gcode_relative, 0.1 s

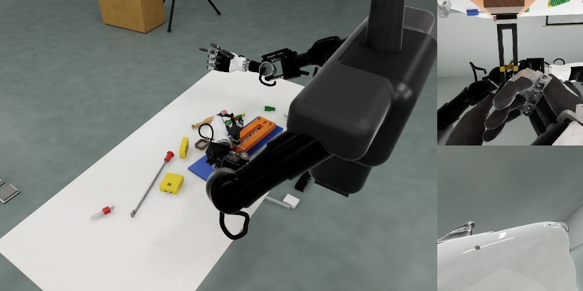R 633 -197 269, 58 47 67, 82 -33 -47, 96, tips -34 81 226, -22 195 195, -40 120 158, -60 125 150, -80 130 142. L 374 -16 151, -7 -100 4, 100 -7 4, 39, tips 36 116 224, 31 172 207, 41 123 159, 61 128 151, 82 134 144. Camera -118 796 841, 43 -62 -65, -82 -57 0

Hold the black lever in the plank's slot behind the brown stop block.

T2 G91 G1 X-0.6 Y0.2 Z-1.6 A0.0 B0.0 C0.0 S0.0
